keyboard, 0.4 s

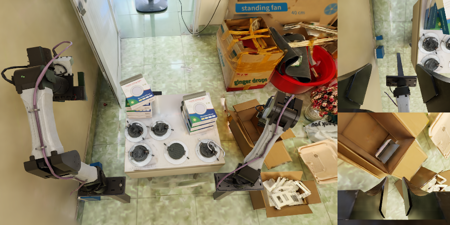R 546 1096 508, 50 81 31, 80 -30 -52, 27. L -384 656 433, -2 87 49, 100 0 3, 87. Camera 962, -2 87 49, 100 2 0

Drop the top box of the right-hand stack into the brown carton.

R> a47 r81 s8 k1 q25 j5
